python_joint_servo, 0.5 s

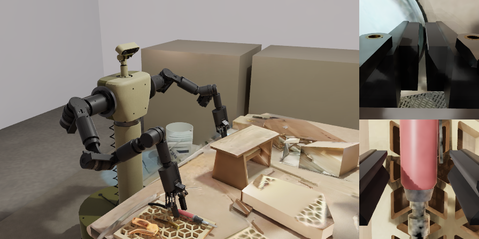R joints -37 65 78 -76 27 108 7, 662 -426 39, 31 -2 -95, -6 -100 1, 45. L joints -139 -54 152 -116 -48 114 -37, 488 446 22, 13 23 -97, -43 -87 -26, 4. Torso joints 10. Base. Camera 1259 -1457 876, -47 81 -34, 86 50 0
right.servo_j([-0.641, 1.138, 1.369, -1.332, 0.470, 1.889, 0.127])
right.gripper.move(0.045)
left.servo_j([-2.428, -0.941, 2.649, -2.023, -0.844, 1.982, -0.653])
left.gripper.move(0.004)
torso.move(0.010)
base.move(0.000, 0.000, 0.000)

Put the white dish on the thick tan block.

right.servo_j([-0.591, 1.138, 1.371, -1.329, 0.470, 1.934, 0.127])
right.gripper.move(0.046)
left.servo_j([-2.486, -0.945, 2.620, -2.022, -0.911, 2.033, -0.647])
left.gripper.move(0.000)
